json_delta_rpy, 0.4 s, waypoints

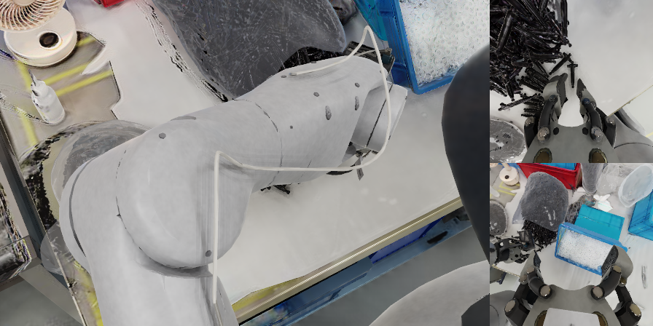R 450 -333 259, 75 24 -62, 31 -95 1, 121. L 393 -126 27, 21 -27 -94, -79 -62 0, 16. Camera 91 210 843, 38 -20 -90, -47 -88 0

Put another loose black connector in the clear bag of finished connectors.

{"left": {"position": {"x": 0.0, "y": 0.0, "z": -16.0}, "rotation": {"roll": 0.0, "pitch": -0.1, "yaw": -0.1}}}
